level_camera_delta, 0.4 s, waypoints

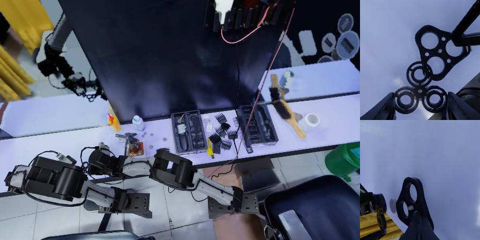R -415 968 259, -80 59 11, 60 79 14, 0. L -489 948 228, 23 88 41, 83 5 -56, 48. Camera 984, -1 89 46, 100 1 0

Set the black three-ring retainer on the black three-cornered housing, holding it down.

R503509499500500498501 L531514515506504492495
